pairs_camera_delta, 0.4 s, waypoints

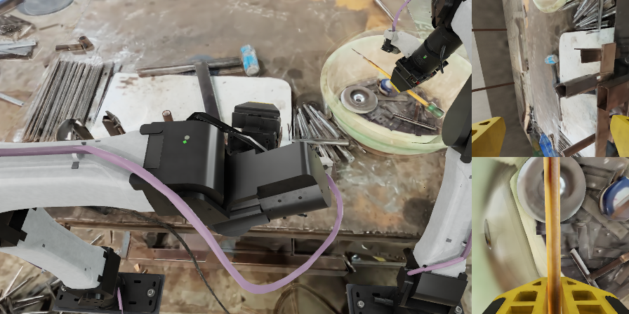R 390 -171 788, -12 37 92, 83 -48 29, 8. L 37 -22 499, 25 -42 87, -3 90 44, 79. Camera 712, -3 -58 -82

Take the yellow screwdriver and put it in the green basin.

R: position x=+9 y=+50 z=+68 rotation rx=-1.8 ry=+0.4 rz=-1.0 grip=-8 | L: position x=+0 y=+1 z=+1 rotation rx=-0.1 ry=-0.1 rz=+0.1 grip=+1
